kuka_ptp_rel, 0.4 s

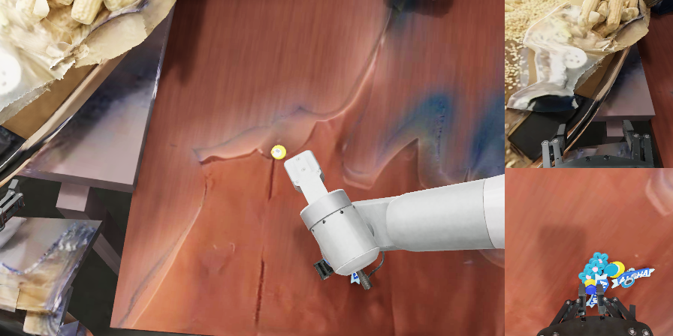R joints 74 34 -115 -103 142 25 -66, 316 -142 19, 5 -15 -99, 29 -94 16, 13. L joints 4 15 -21 -116 13 54 -51, 464 314 201, 78 -23 -57, -29 -96 -1, 70. Camera 119 36 1151, 30 -6 -95, -19 -98 0

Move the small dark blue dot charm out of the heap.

R: PTP_REL {A1 2.33, A2 0.91, A3 1.10, A4 -3.09, A5 3.00, A6 -0.06, A7 -2.68}
R: GRIP(6.6)
